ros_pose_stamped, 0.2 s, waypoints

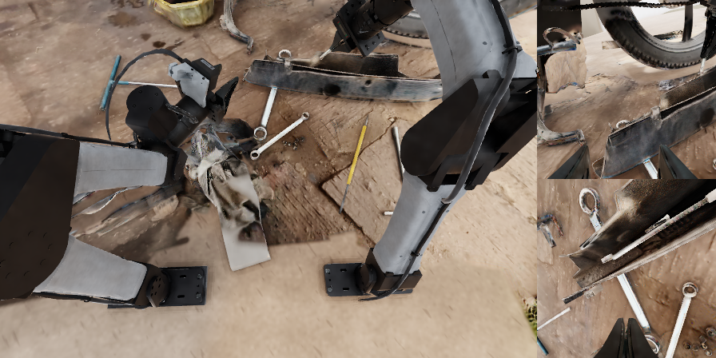R 517 -178 210, 41 31 -86, -59 -63 -51, 3. L 424 76 217, 80 -60 2, -59 -79 -17, 42. Camera 55 1 598, 33 -3 -94, -3 -100 2
right_pose: {position: {x: 0.5174, y: -0.1779, z: 0.2100}, orientation: {x: -0.893, y: 0.364, z: -0.136, w: 0.228}}
right_gripper: {position: 0.0034}
left_pose: {position: {x: 0.4241, y: 0.0758, z: 0.2166}, orientation: {x: 0.642, y: -0.280, z: 0.694, w: 0.168}}
left_gripper: {position: 0.0423}

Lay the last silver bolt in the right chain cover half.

right_pose: {position: {x: 0.5449, y: -0.1919, z: 0.1969}, orientation: {x: -0.832, y: 0.482, z: -0.126, w: 0.245}}
right_gripper: {position: 0.0000}
left_pose: {position: {x: 0.4127, y: 0.0720, z: 0.2291}, orientation: {x: 0.628, y: -0.287, z: 0.698, w: 0.190}}
left_gripper: {position: 0.0426}
